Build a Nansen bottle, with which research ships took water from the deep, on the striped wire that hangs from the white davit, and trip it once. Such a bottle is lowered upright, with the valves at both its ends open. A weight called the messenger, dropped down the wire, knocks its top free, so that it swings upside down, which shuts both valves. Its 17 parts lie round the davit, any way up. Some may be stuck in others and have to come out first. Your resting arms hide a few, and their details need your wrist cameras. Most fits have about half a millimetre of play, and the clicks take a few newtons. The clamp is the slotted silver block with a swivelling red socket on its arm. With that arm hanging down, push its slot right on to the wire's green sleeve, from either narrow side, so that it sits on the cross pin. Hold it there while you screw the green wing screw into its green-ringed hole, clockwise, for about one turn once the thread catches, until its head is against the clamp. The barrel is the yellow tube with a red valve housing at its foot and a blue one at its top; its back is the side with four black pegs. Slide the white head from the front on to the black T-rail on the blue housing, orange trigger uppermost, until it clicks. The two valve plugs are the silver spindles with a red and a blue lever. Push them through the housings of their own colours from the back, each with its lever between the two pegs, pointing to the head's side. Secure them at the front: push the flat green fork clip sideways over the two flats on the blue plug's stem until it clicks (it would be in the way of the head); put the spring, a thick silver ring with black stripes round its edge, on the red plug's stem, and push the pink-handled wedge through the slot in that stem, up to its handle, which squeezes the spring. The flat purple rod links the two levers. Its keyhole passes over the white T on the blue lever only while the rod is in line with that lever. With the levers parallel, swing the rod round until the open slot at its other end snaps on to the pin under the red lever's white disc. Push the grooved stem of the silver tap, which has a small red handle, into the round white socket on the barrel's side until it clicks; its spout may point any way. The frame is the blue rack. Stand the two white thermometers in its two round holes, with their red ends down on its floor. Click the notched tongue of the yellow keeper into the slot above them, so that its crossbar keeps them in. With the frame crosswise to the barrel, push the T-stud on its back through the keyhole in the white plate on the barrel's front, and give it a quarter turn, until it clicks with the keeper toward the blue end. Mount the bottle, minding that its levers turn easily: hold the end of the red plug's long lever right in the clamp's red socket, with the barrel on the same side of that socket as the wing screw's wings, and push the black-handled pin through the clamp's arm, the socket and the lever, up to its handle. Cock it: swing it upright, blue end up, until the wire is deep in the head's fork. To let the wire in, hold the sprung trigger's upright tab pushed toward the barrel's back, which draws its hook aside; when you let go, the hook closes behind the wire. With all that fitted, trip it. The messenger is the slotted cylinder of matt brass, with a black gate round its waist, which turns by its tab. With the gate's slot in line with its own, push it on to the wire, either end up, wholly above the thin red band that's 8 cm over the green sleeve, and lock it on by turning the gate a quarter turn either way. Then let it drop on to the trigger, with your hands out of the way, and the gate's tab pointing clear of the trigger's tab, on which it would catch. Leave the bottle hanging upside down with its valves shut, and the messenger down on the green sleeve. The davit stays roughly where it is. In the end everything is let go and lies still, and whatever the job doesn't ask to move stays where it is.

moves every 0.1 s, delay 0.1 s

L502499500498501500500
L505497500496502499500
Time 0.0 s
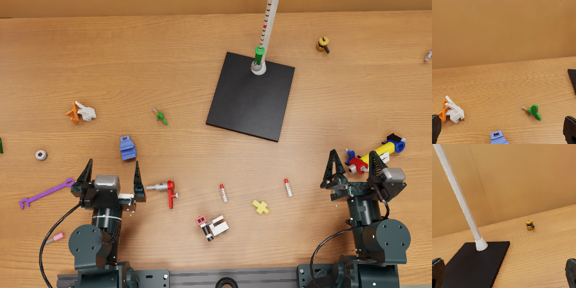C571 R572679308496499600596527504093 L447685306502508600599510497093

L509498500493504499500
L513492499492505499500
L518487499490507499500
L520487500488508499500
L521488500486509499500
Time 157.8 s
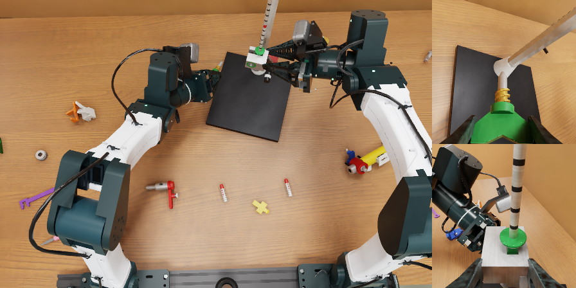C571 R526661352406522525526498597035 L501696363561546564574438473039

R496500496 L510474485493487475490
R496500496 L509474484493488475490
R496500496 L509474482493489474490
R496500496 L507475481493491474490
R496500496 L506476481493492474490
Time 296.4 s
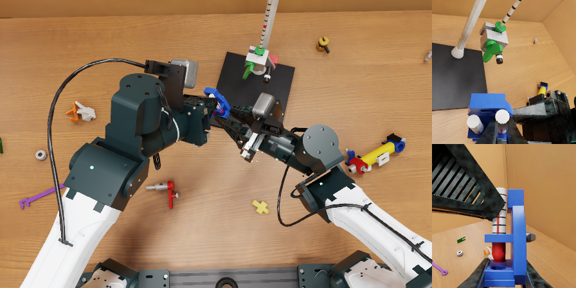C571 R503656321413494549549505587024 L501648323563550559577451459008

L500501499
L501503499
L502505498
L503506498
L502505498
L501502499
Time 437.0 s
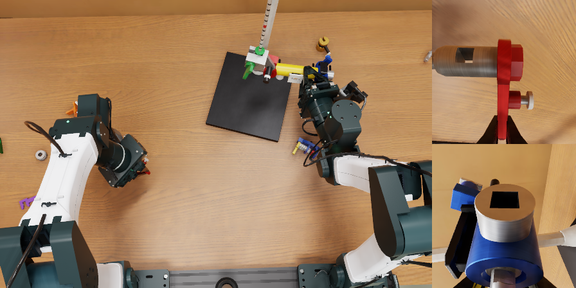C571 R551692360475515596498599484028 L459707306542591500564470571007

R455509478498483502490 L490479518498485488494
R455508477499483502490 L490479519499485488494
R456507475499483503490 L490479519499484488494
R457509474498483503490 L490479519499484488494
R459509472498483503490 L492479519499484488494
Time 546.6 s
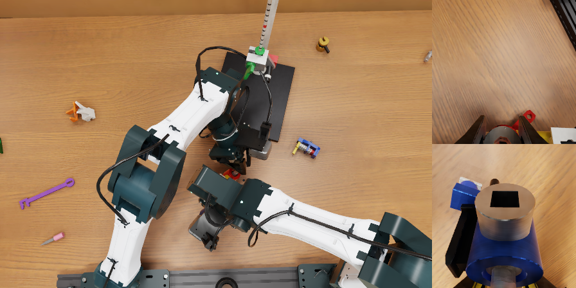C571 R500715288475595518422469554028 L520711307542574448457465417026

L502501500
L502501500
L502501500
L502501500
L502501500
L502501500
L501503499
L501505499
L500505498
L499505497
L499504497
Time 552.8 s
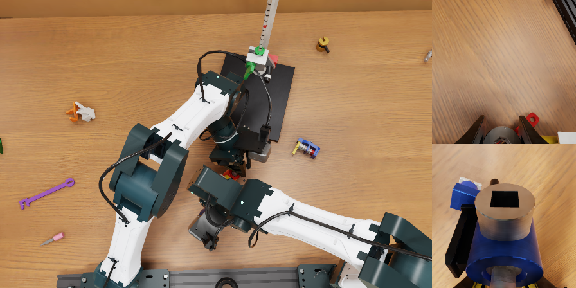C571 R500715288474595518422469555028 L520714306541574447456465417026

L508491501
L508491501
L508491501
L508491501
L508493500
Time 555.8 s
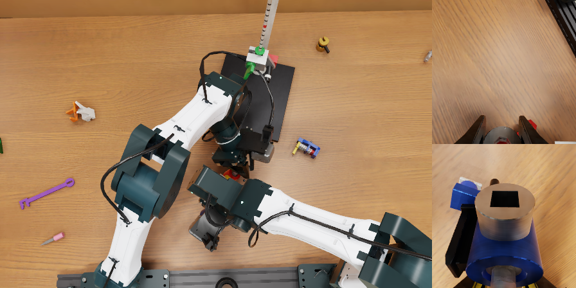C571 R500715288475595517422469554028 L521713305545571445457463417026

L496493502500496496490
L496494501501497497490
L496494501501498498490
L496494502501498498490
L496494503502498498490
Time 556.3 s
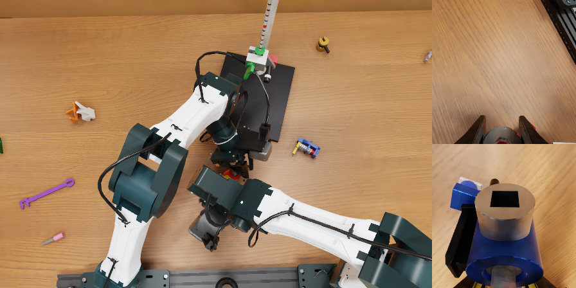C571 R500715288475595517422469554028 L521713305547569445458463417026

L496495503502498498490
L496495503502498498490
L495495503502498498490
L495495503502498499490
L495495503502498499490
L495495503502498499490
L495495503502498499490
L495495503502498499490
L495495503502498499490
L495495503502498499490
L496496502
L497498501
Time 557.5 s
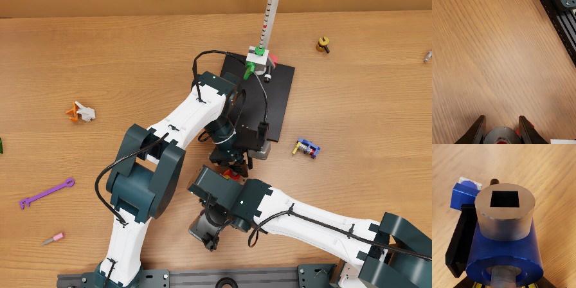C571 R500715288475595517422469554028 L520711306549569447459464416026

hold
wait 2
L499502500501500499490
L499503501
L499502500
hold
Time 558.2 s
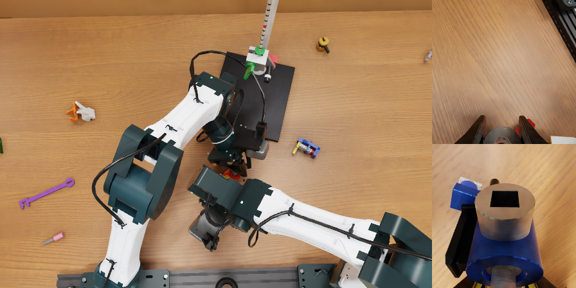C571 R500715288475595517422469554028 L520712306549569447459465416026

hold
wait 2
L499501500501499499490
L498503500
L498502499
hold
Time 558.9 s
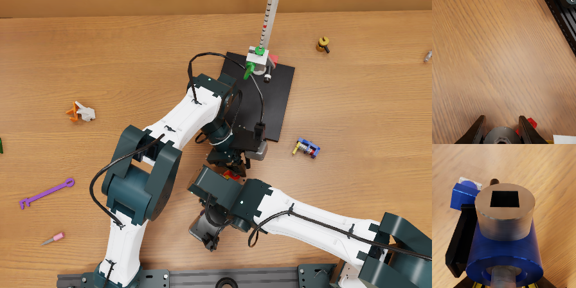C571 R500715288475595517422470554028 L519713306550569448459466415026

hold
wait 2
L500502500
L499503499
L499503499
hold
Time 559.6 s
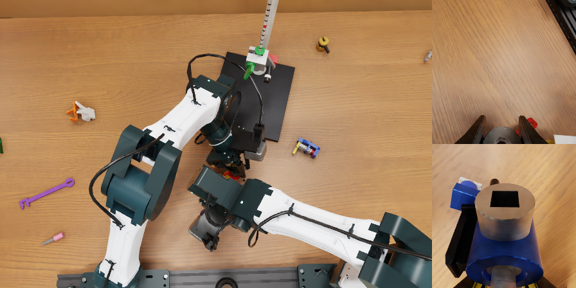C571 R500715288475595517422470554028 L519714305550569448459466415026

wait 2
L498502500
L498504500
L498503500
L498503500
L498502500
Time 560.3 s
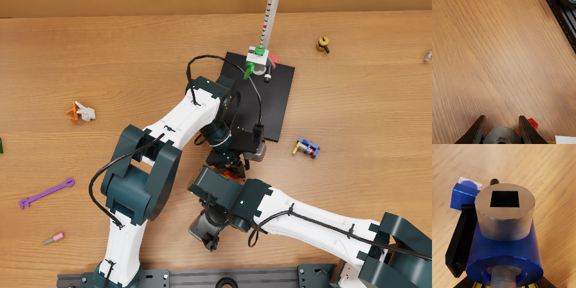C571 R500715288475595517422470554028 L519714305551569449460467415026

L498502500
L498502500
L498502500
L498502500
L498502500
L498502500
L498502500
L499502500
L499502501
L499502501
L499502501
L499502501
L499502501
L499501501
L499501501
L499502501
L499501501
L499501501
L499502501
L499502501
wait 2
L498503500
L497504500
L497504500
L497504499
L498504499
L498504499
L498503499
L498503499
L498503499
L498503499
L498503499
L498503500
L498502500
L499502500
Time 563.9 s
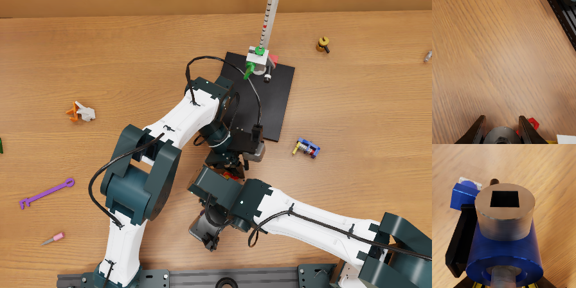C571 R500715288475595517422469554028 L519715305551569449459467415026

L499502500
L499502500
L499502500
L499502500
L499502500
L499502500
L499502500
L499502500
L499502500
L499502500
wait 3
L498504500
L497507500
L495508499500499500490
L495509499
L497505499
hold
hold
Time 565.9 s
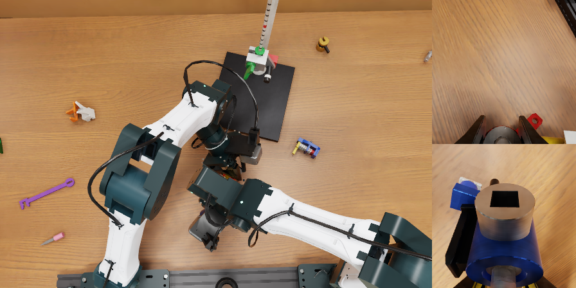C571 R500715288475595517421469554028 L517718305551569449460467415026

hold
L500500500500500499524
L500500500500500500524
L500500500500500500519
L504497498
L505496498
L505497498
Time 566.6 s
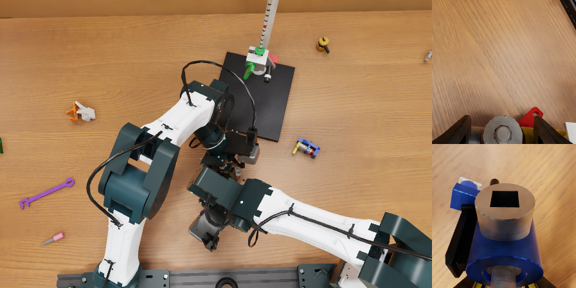C571 R500715288475595517422469554028 L516718306550571450461467414049

L506492501
L507487504501500497500
L507485506502500497500
L506483507502500497500
L506479508502501497500
L506477508502501497500
L505477510502501496500
L503477510502500496500
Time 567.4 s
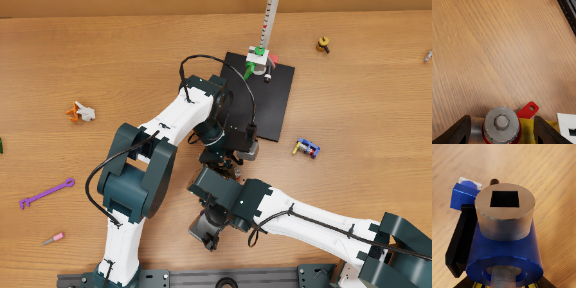C571 R500715288475595517422469554028 L514715307548571449461466414049

L494482508502499499500
L486488504502498501500
L476490508507497503500
L469490511510496504500
L478489511511498502500
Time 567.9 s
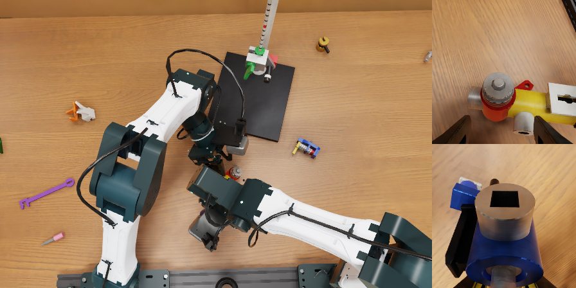C571 R500715288475595517422469554028 L505714310546575453467466412049

L476491509510498503487
L472494505509498505487
L466494506510497506494
L463494506511496507500
L462494503511496508500
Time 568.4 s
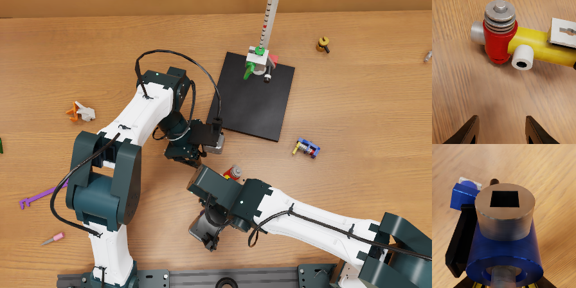C571 R500715288475595517422469554028 L490715313541584465476473407036

L462495501510496509500
L462496500509496510500
L462497499509496510500
L461497498508496510500
L461497496508496511500
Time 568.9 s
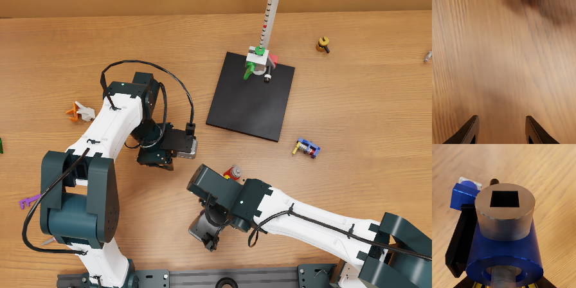C571 R500715288475595517422469554028 L471716312530592476487479403036

L461497495508496511500
L462497493508496511500
L462497491507495512500
L462497489506495512500
L462498488506495513500
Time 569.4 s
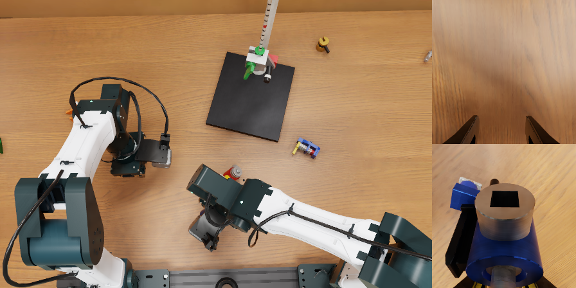C571 R500715288475595517422469554028 L454718308515598485499485401036

L462498487506495513500
L463498484505495514500
L464498484505495513500
L465498482504494514500
L465498480503494514500
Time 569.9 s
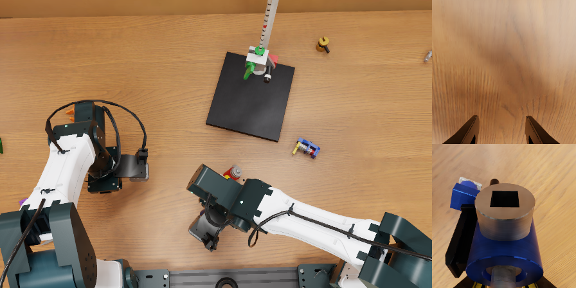C571 R500715288475595517422469554028 L437719300498600490512490401036

L467497480503494514500
L467497478502494515500
L468497476502494515500
L470498477501494514500
L471498475501493514500
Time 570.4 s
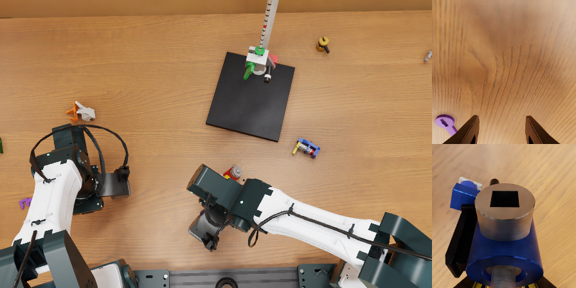C571 R500715288475595517422469554028 L423720289481598490524495403036

L472499473500493515500
L476499475500494513500
L479500479500495512500
L482502484500497510500
L486502486499497508500
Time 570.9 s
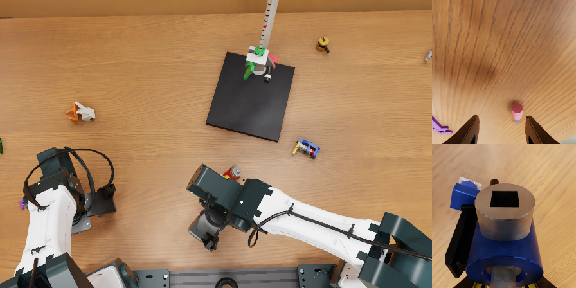C571 R500715288475595517422469554028 L413722277466593487535499406036

L489501489499498506500
L491501493500499505500
L493501496501500504500
L495501497501500503500
L495501497
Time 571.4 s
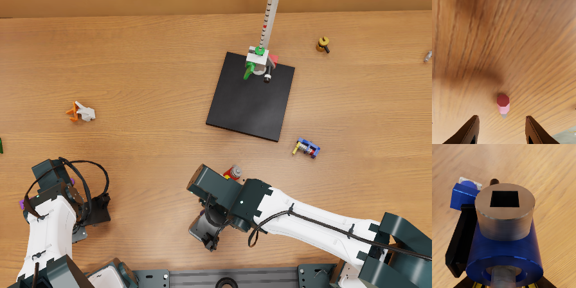C571 R500715288475595517422469554028 L410724272461591483538499408036

L496500499501500502500
L496501500
L496503502
L498502502
L500501503
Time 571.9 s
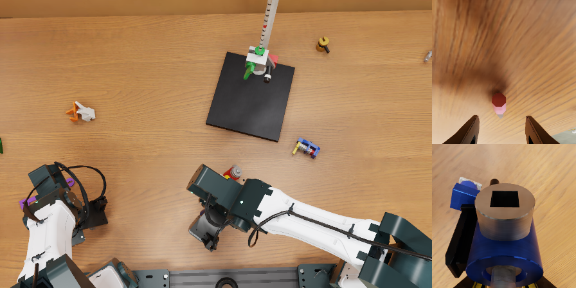C571 R500715288475595517422469554028 L408726271460590483539500408036

L501500503
L501500504
L501500504
L501500504
L501500504
L501500503
L501499503
L501499503
L501499503
L501499503
L501499503
L501499503
L501499503
L501499502
L500499502
L500499502
L500499502
L501499502
L501499503
L500499502
L500499502
L500499502
L500499502
L501499502
L497499508504499498494
L493498513506498496494
L493498513506499496500
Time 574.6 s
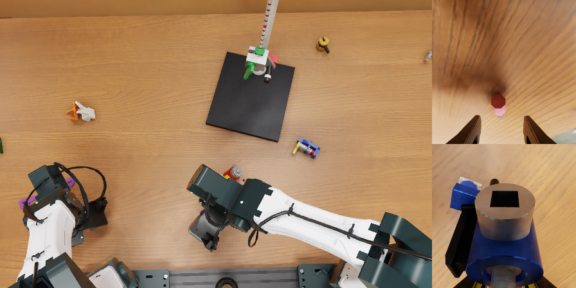C571 R500715288475595517422469554028 L407726272461591484539500408031

L494502508504499496500
L497506502502499496500
L498508499501499496500
L499508498501499496500
L501509496500499496500
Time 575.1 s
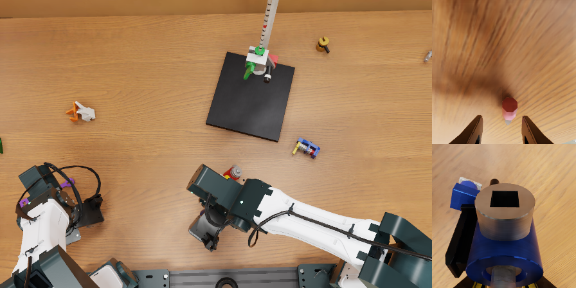C571 R500715288475595517422469554028 L405727273464592486541502409031

L503510495499499496500
L502510495499499497500
L500510495
L500508495
L502507495
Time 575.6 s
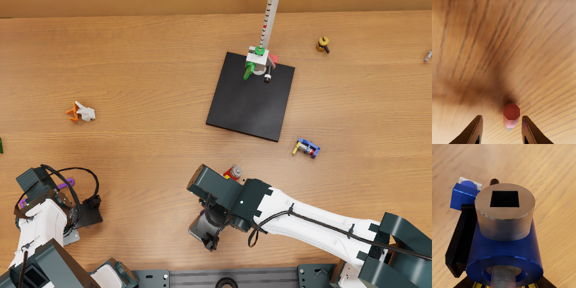C571 R500715288475595517422469554028 L404729272465592486541501409031

L503505496
L503505496
L503505497
L503505497
L503505497
L503504497
L503504497
L503504497
L502503497
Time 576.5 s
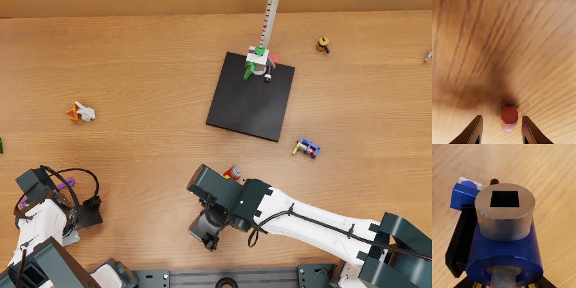C571 R500715288475595517422469554028 L405730272466593485541501409031

L502503497
L502503498
L502503498
L502503498
L502503498
L502503498
L502503498
L501502498
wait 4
L500501500
L500502500
hold
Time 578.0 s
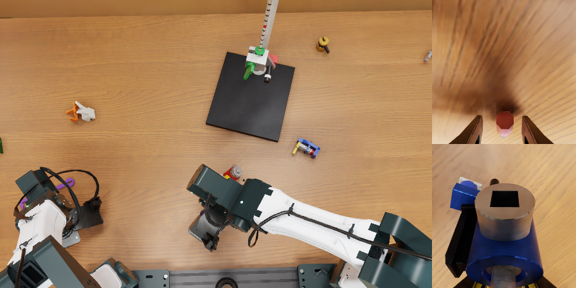C571 R500715288475595517422469554028 L405731271467593485542500409031

hold
hold
hold
L500500499500500500469
L500500500500500500469
L500500500500500500490
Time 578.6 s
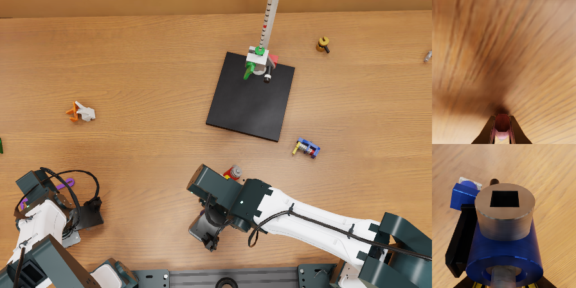C571 R500715288475595517422469554028 L405731271467593485542500409011

L500500500500500500490
L500500500500500500490
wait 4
L496492504502500501490
L493484509503500503490
L494480509504500503490
L494477510504500503490
L499475514505500500490
L504475517506500498490
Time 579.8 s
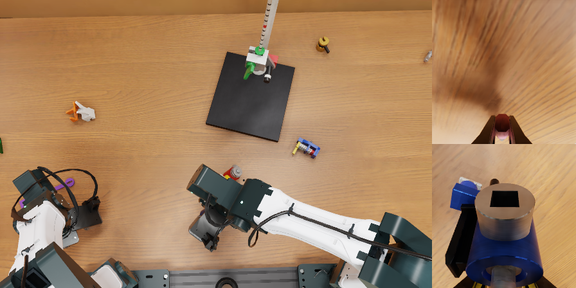C571 R500715288475595517422469554028 L406727271468593485542500409011

L509476525509498495490
L514478530511496493490
L522482535512492488490
L530486537511490484490
L535486538511488481490
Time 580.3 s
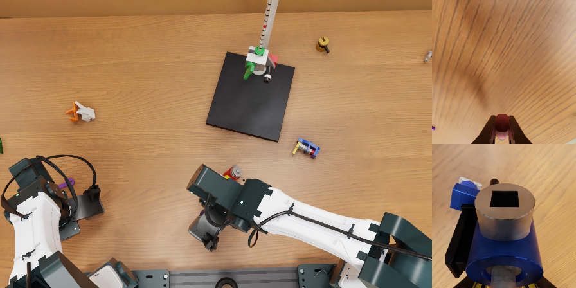C571 R500715288475595517422469554028 L412721278481598490546500411011

L537485538511486481490
L528486531510488486490
L530484529508488485490
L534482527506488483490
L528483526505490486490
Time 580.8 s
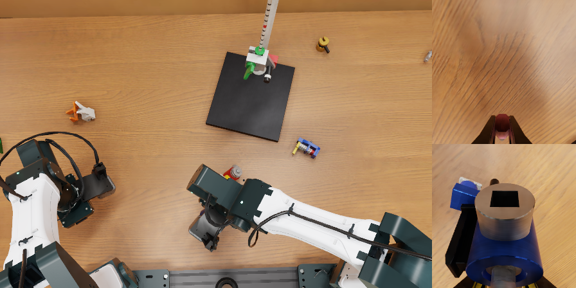C571 R500715288475595517422469554028 L425718287503600496556495418011

L530481526504489485490
L535479525503488483490
L530481522503490486490
L532480524502489485490
L536478525500488483490
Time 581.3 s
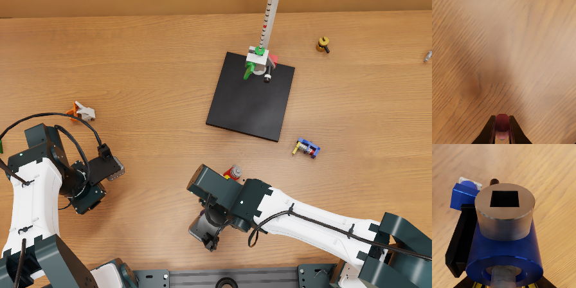C571 R500715288475595517422469554028 L435713294521598498564485425011

L531480524500489485490
L532481527499489484490
L535481529497488483490
L532483527497490485490
L533484529496490485490
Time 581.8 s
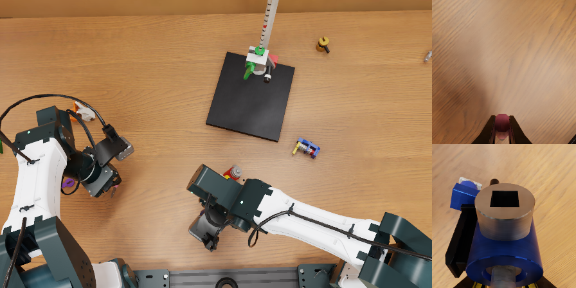C571 R500715288475595517422469554028 L446709302539592498568469434011

L535485532494490484490
L534487530494490485490
L537488529493490485490
L539487530492490485490
L537488529492491486490
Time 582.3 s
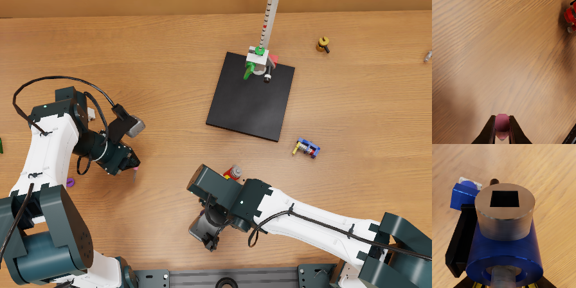C571 R500715288475595517422469554028 L458707313554584495568452444011

L538489527490491485490
L541489527488491485490
L538490524489492487490
L540490522488492487490
L542490522486492486490
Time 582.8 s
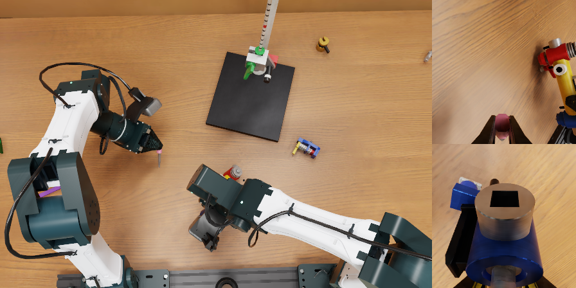C571 R500715288475595517422469554028 L470708322567574489564436458011

L538491520488493487490
L541493518486493487490
L544492519485493487490
L539492516486494489490
L541494514486495489490
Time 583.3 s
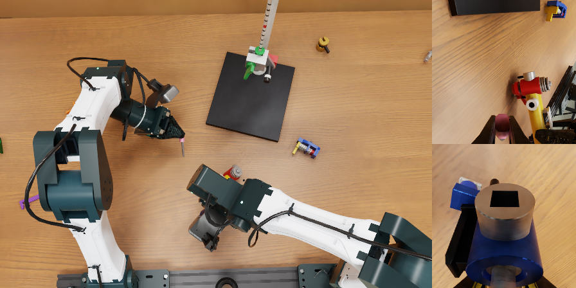C571 R500715288475595517422469554028 L484709328577562482557422475011

L540495514487495489490
L536495512489496491490
L532497504489496492490
L527498500490497494490
L525499497490498494490
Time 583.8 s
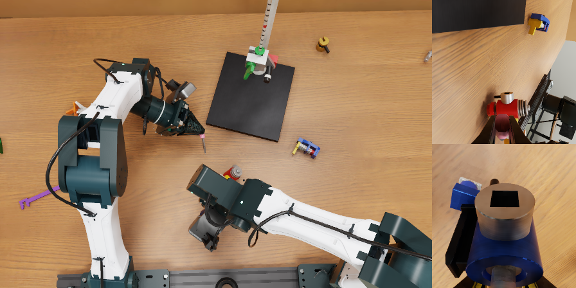C571 R500715288475595517422469554028 L495711330582552478551415490011

L523501495490498495490
L518500496493499496490
L516497496495499497490
L516496496496499497490
L516495495497500497490
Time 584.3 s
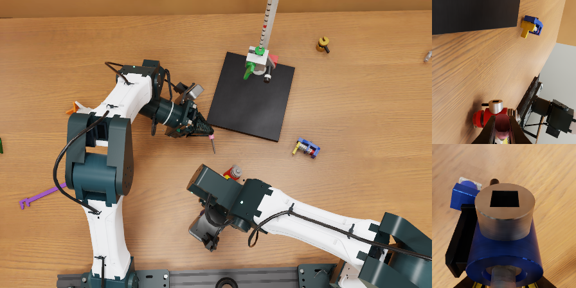C571 R500715288475595517422469554028 L500712330584549476549413496011

L516493495497500497490
L514492496498500497490
L513493496498500497490
L513494496
L511493496
